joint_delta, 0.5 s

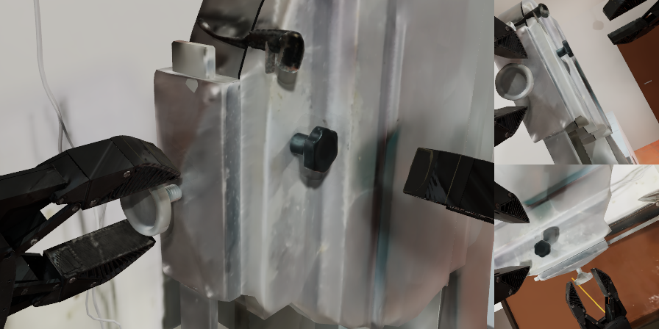R joints -10 -110 -60 -152 17 20 79, 348 -168 556, 100 -1 0, 1 89 45, 56. L joints -103 8 -35 -28 -28 -81 -27, 505 -81 524, 0 -100 0, 45 0 -89, 61. Camera 188 157 695, 65 -68 -35, -72 -69 0

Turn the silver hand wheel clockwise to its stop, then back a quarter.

R500500500500500500500501 L502547433417449539624471
